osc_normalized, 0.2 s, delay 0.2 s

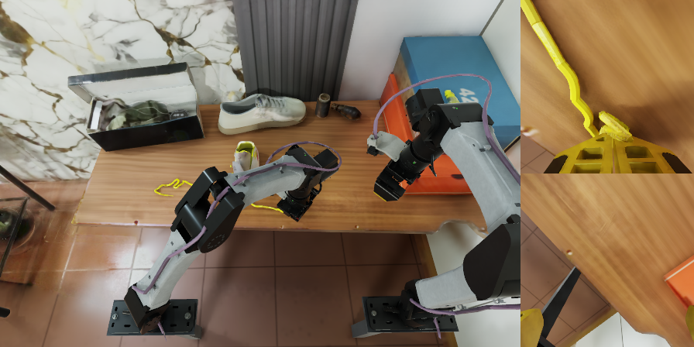R 280 -275 176, 9 13 -99, 76 -65 -1, 94. L 267 -55 13, 0 0 -100, 77 -63 0, 0. Camera -96 27 844, 51 2 -86, -1 -100 -3

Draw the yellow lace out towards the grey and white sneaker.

[0.000, 0.000, 0.000, 0.000, 0.000, 0.000, -0.99, -0.002, -0.028, -0.004, -0.038, 0.008, 0.004, 1.00]
